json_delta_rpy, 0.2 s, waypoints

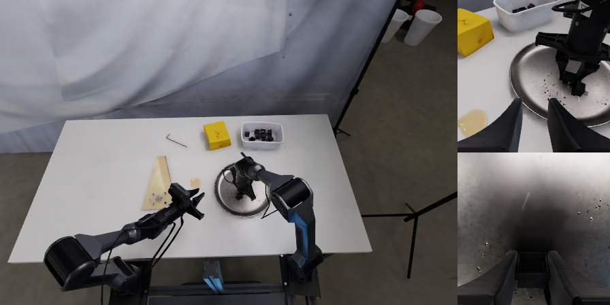R 319 -123 22, 3 2 -100, -87 -49 -3, 26. L 259 51 148, 65 -62 -44, -69 -72 1, 21. Camera -117 -44 1026, 53 -3 -85, -6 -100 0

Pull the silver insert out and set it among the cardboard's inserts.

{"right": {"rotation": {"roll": -0.1, "pitch": -0.1, "yaw": 0.0}, "grip": 0.00}, "left": {"position": {"x": 6.0, "y": -17.6, "z": 3.6}, "rotation": {"roll": -2.0, "pitch": -2.0, "yaw": -1.0}}}
